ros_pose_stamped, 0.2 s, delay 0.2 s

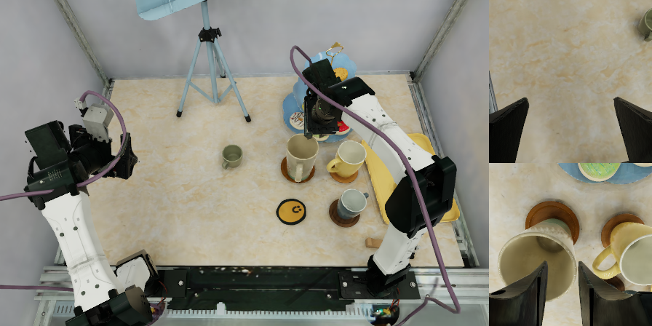R 369 -148 181, 44 3 -90, 2 -100 -3, 29. L 248 346 272, 78 -21 -59, -25 -97 0, 87. Camera -160 12 950, 49 4 -87, 1 -100 -4
right_pose: {position: {x: 0.3693, y: -0.1478, z: 0.1812}, orientation: {x: -0.974, y: -0.006, z: -0.224, w: 0.015}}
right_gripper: {position: 0.0291}
left_pose: {position: {x: 0.2477, y: 0.3459, z: 0.2719}, orientation: {x: 0.884, y: -0.114, z: 0.449, w: 0.060}}
left_gripper: {position: 0.0871}

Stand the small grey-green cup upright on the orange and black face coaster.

right_pose: {position: {x: 0.3620, y: -0.1312, z: 0.2391}, orientation: {x: -0.969, y: -0.045, z: -0.242, w: 0.011}}
right_gripper: {position: 0.0300}
left_pose: {position: {x: 0.2477, y: 0.3459, z: 0.2719}, orientation: {x: 0.885, y: -0.113, z: 0.448, w: 0.061}}
left_gripper: {position: 0.0878}
